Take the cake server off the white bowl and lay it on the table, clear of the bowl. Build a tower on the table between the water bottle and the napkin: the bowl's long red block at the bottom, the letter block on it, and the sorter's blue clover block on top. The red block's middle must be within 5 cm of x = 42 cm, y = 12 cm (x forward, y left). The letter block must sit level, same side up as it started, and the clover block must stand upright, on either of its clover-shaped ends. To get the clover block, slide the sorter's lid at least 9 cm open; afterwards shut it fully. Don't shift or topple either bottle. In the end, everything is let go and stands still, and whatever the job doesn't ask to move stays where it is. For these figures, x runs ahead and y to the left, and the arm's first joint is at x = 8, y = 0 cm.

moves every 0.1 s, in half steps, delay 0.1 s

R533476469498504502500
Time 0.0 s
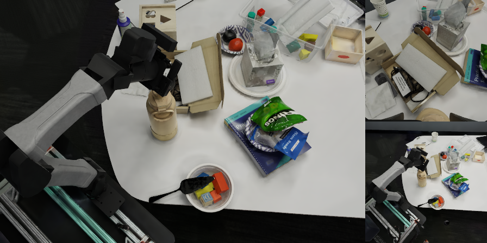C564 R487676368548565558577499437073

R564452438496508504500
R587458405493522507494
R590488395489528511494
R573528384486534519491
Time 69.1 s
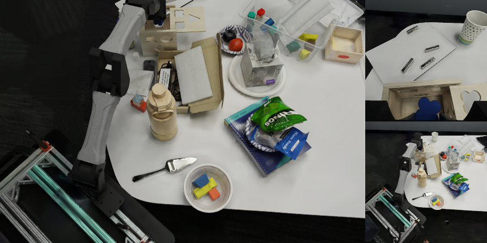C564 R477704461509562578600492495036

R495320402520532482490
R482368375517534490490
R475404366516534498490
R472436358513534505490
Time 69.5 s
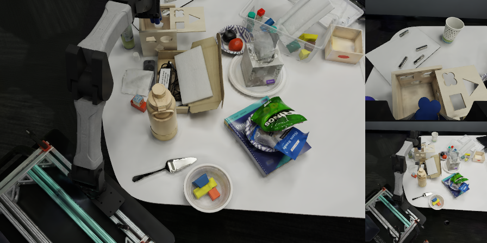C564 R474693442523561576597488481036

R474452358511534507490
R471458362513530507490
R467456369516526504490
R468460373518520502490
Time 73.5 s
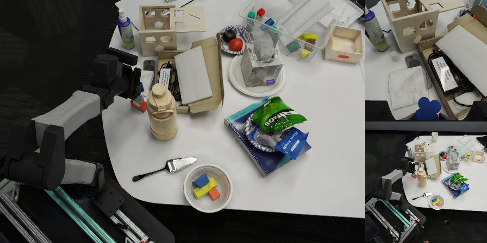C564 R460714385534560572592496460036

R496544476488500503490
R496540478488500503490
R496540478488500503490
R496538478490500503490
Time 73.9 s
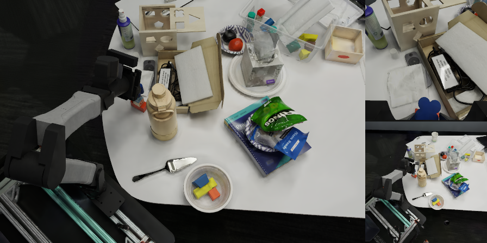C564 R460715384534561571592495460036

R496532480492500503490
R497518488
R500508496
hold
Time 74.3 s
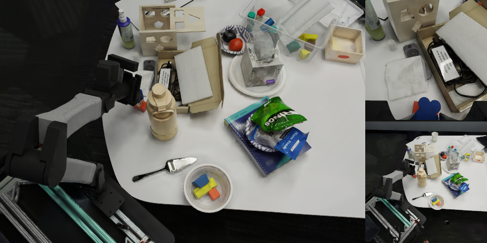C564 R459719382533564569592495461036

hold
hold
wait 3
R498500500500500500522
R498500500500500500522
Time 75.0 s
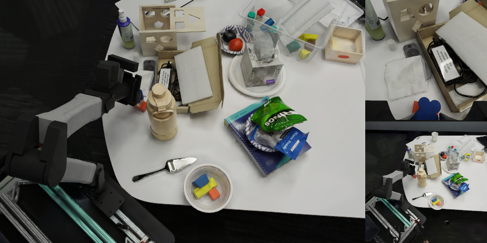C564 R459720382533564569592495461036

R500500500500500500521
hold
hold
hold
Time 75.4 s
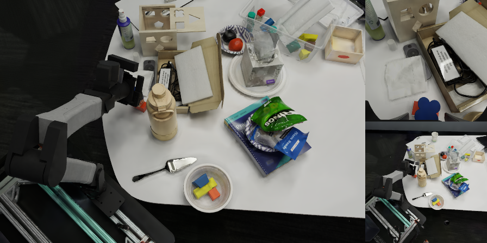C564 R459720382533564569592495461056

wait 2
R500446504504500500500
R501394506508500499500
R513358527514498497494
R524334558526496496494
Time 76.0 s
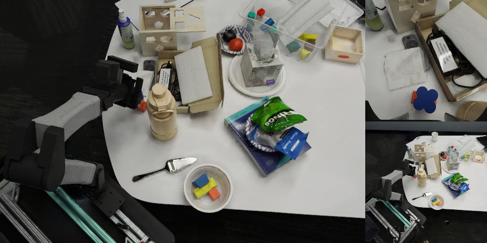C564 R458716378532569565592494461055

R543368588526492496477
R556406607524490496484
R566432620520488496473
R564442622518486496491
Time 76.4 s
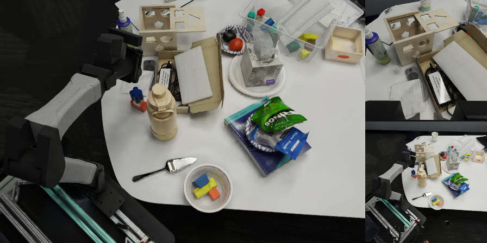C564 R466698393533560573592497461022

R566444624518486496484
R571444628518488496500
R572462624512490497492
R572478622508492499500
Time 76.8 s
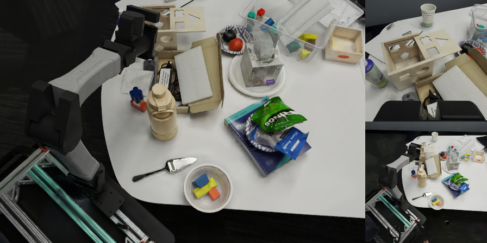C564 R477694413530555578594499465000

R572486620504494500500
R574490618
R569494614506498497500
R563496609508498495500
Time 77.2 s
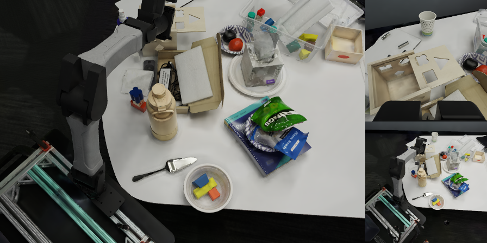C564 R491695435528554579594500467000

R545520592
R532542581502498498500
R519534550
R508514525
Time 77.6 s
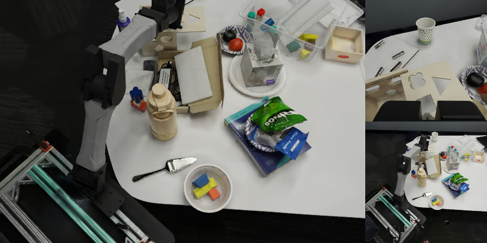C564 R496701447528553580594500467000

R505488512
R505470512506500495500
R505472510
R507476509
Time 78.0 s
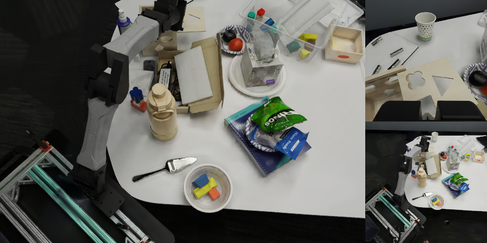C564 R497704449528555579594500467000

R507480507
R504490504
hold
R500508498
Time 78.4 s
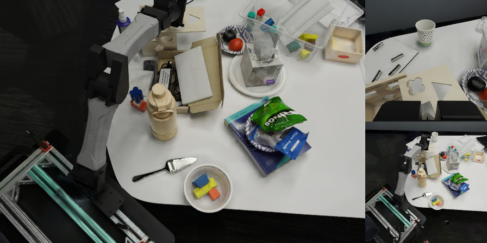C564 R498701450528552581594499467000

R500508498
R500506498
R500506498
R500506498
R500506500
R500506500
R500506500
hold
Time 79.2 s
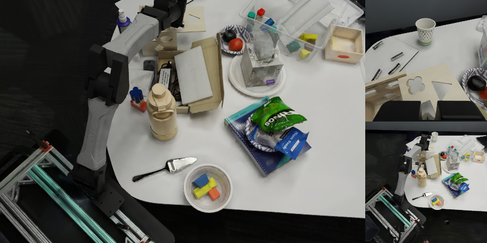C564 R498702450528553580595499467000

hold
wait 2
R508510523498500502500
R517524549
R520534558498500500500
